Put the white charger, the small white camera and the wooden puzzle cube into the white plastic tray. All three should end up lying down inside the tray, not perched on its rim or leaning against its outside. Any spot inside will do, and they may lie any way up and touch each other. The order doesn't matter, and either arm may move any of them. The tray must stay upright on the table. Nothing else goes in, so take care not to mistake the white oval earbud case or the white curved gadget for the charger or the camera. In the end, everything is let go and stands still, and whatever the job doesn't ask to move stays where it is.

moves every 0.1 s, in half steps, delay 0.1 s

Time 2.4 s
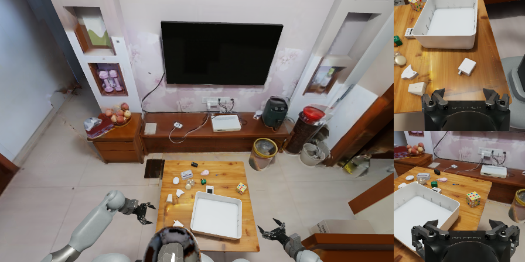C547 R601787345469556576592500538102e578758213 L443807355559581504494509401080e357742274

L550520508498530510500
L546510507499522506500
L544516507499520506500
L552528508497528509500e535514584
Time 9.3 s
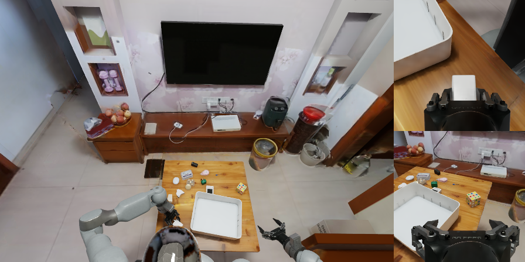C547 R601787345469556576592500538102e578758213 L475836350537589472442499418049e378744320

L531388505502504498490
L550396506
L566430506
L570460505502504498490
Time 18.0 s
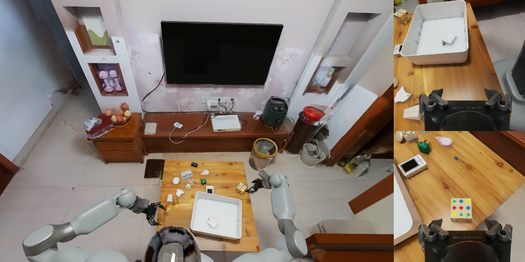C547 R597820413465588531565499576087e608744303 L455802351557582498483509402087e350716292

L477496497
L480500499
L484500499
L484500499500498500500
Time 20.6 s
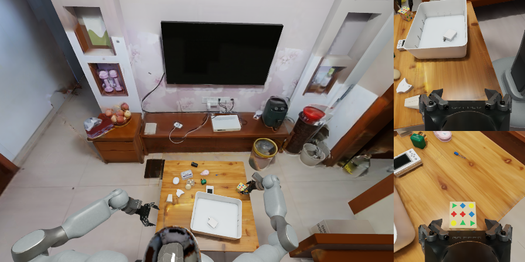C547 R590834418465588531565499576087e602747309 L448801350558581499486509401087e347710286

R495516505
R494514503
R492512503
R494512503
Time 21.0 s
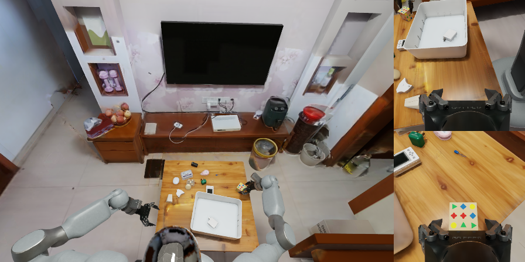C547 R589837418465588531565499576087e600748310 L448801350558581499486509401087e347710286

R494512503
R494512503
R496508501
R498504500
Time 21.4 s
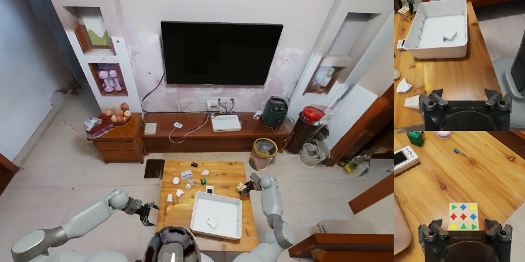C547 R588839419465588531565499576087e599748311 L448801350558581499486509401087e347710286

hold
hold
hold
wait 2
R498500500500500500460
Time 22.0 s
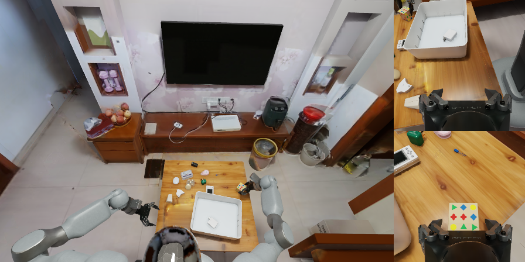C547 R588839419465588531565499576087e599748312 L448801350558581499486509401087e347710286

R498500500500500500460
R500500500500500500460
R500500500500500500460
R500500500500500502460
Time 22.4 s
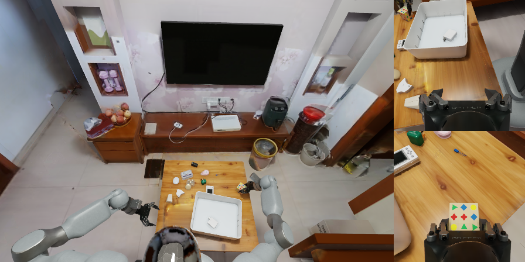C547 R588839419465588531565499576056e598748312 L448801350558581499486509401087e347710286

R500500500500500500460
R500500500498500500460
hold
hold
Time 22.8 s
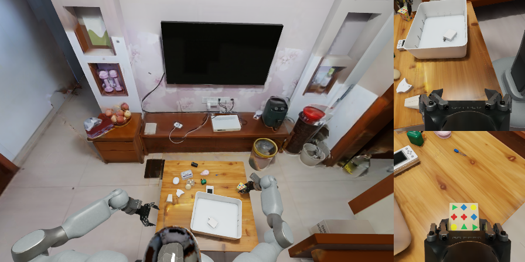C547 R588839419464588531565500576056e598748312 L448801350558581499486509401087e347710286

hold
hold
R500466498
R500434498
R500400502504490499490
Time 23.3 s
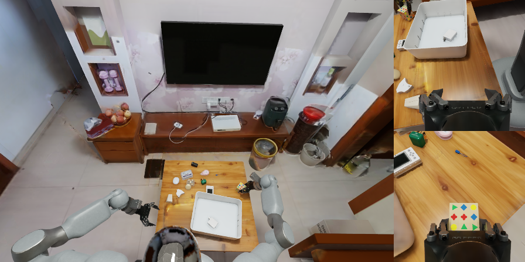C547 R588836418464589530565501576056e600747311 L448801350558581499486509401087e347710286

R498386502504482499490
R488386488502478500490
R477396467502476500490
R466432453502478500490
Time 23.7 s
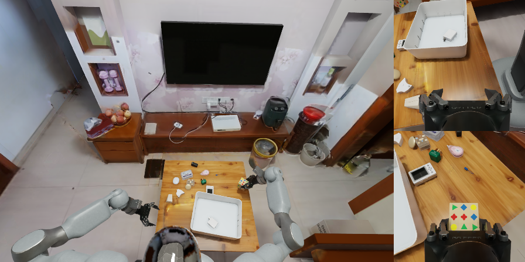C547 R586814416460588525555501584056e607741308 L448801350558581499486509401087e347710286

R462462449502480500490
R458480440500482500490
R474486464500488500490
R474492464500488500490e523478478
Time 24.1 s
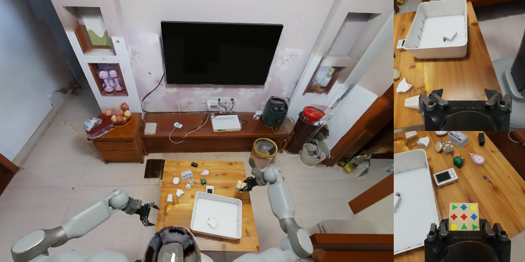C547 R579807406457588520543500590056e612738301 L448801350558581499486509401087e347710286

R466496451500484500490e526474472
R464500439501480496490
R474500462502488498490
R472500460500488500490
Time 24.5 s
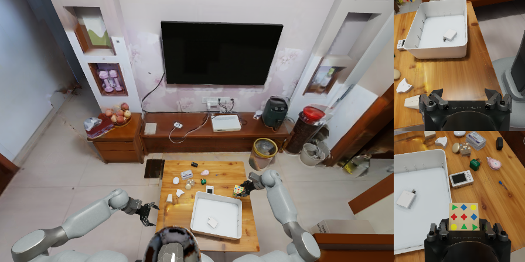C547 R572806396456588516533500594056e616735296 L448801350558581499486509401087e347710286

R466498449500484500490
R458500438500482500490
R472500460500488500490e516478483
R474506462500488500490e514478488
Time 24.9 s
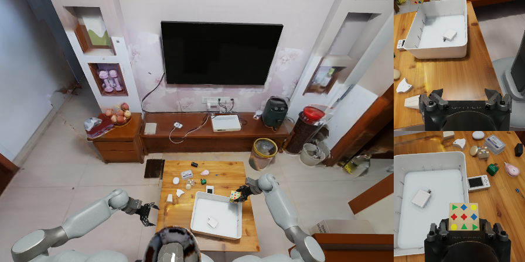C547 R565806387454588511524500597056e619733291 L448801350558581499486509401087e347710286

R470510452500484498490
R458512440500482500490
R473510460500488500490
R481526469500490500490
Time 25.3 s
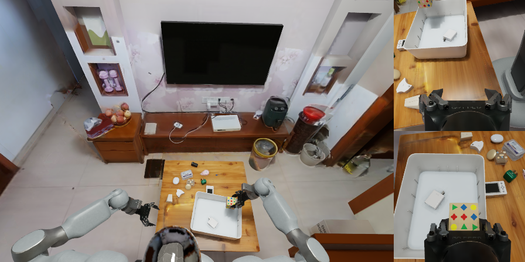C547 R558808377453588506513500599056e620731288 L448801350558581499486509401087e347710286

R479546469500486500490
R473560458498484500490
R482536476500490500490
R492542489500492500490
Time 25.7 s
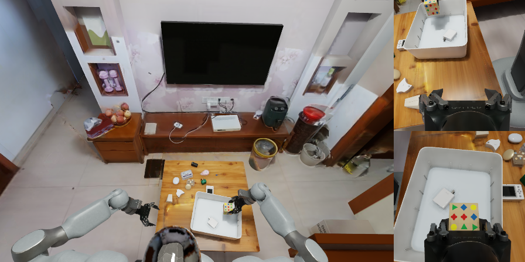C547 R554816371453588502504500600056e620733288 L448801350558581499486509401087e347710286

R495556497502490500490
R496566490498490500490e486518516
R497550494498494500490
R500536502
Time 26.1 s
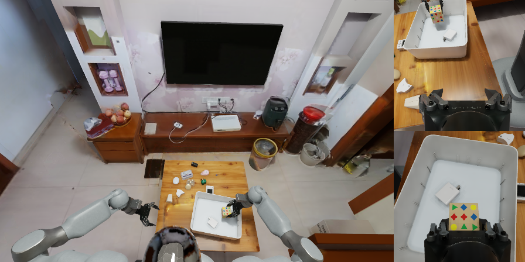C547 R553827369453588499497500600056e618736289 L448801350558581499486509401087e347710286

R501530504
R502530500
R500526500
R500520500
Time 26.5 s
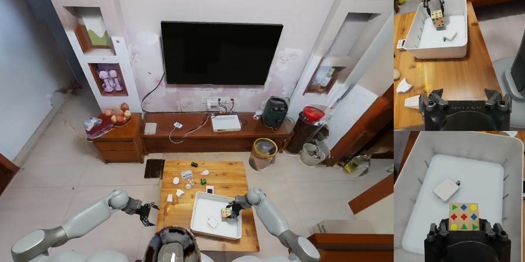C547 R553833369453588499496500600056e616738291 L448801350558581499486509401087e347710286

R500516500
R500514500
R500514502
R500514502
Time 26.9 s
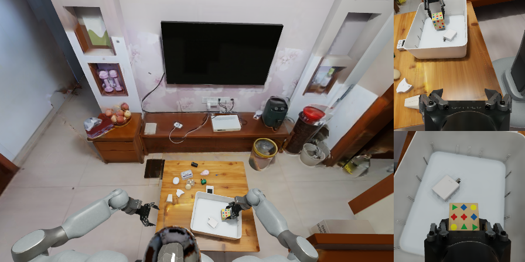C547 R553836369453588499497500600056e616739291 L448801350558581499486509401087e347710286

R500514500
R500510500
R500504500
hold
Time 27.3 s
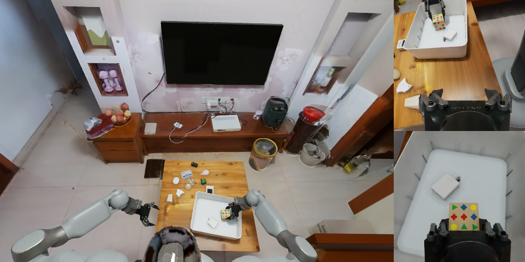C547 R553838369453588498497500600056e615740291 L448801350558581499486509401087e347710286

hold
hold
R500500500500500500532
R500498500500500500532
R500498500500500500528
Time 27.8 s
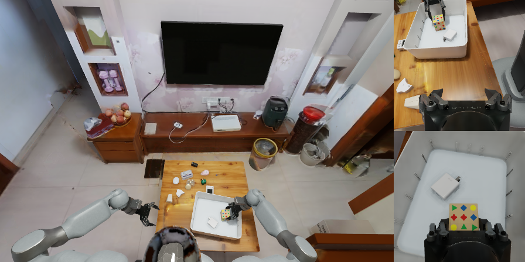C547 R553838369453588498497500600068e615740291 L448801350558581499486509401087e347710286

R500498500500500500510
hold
hold
hold
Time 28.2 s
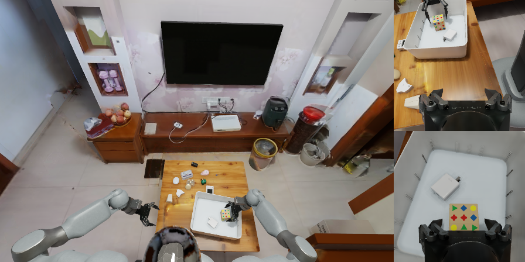C547 R553838369453588498496500600086e615740291 L448801350558581499486509401087e347710286

R500468500
R500436500
R498416512506490497500
R494414515509478493500
R488426524511472492500
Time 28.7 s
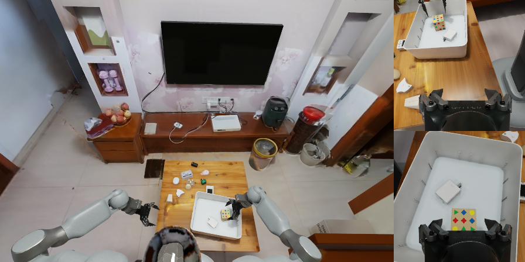C547 R553826369455589497492499600086e617736291 L448801350558581499486509401087e347710286

R483440531513468490500
R477458536513466490500
R470464541511466490500
R472476543511468490500e477484562
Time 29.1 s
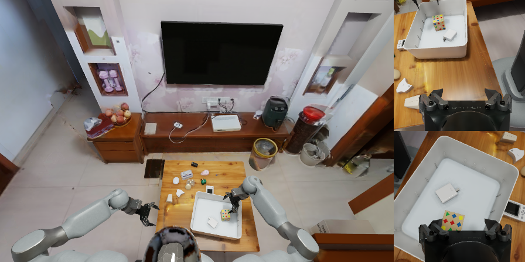C547 R550815375463593495469493595086e615734299 L448801350558581499486509401087e347710286

R471484547513466490500e478476564
R477492546512466488500
R475496544510468488500
R474500542510468488500
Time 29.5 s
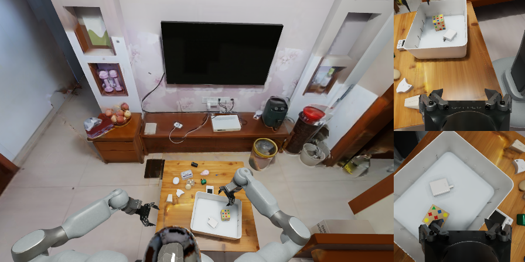C547 R545812384471596495446488583086e610731311 L448801350558581499486509401087e347710286

R474500542511466490500e470472557
R474500542511466490500e470464557
R481498545510468486500
R476500544510468488500
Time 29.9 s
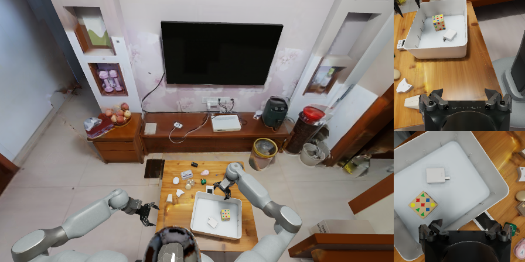C547 R540812393480598496426488567086e604727322 L448801350558581499486509401087e347710286

R474502542510468488500
R476506544510468488500e465470546
R473508545511466490500e463464546
R481514545512468488500
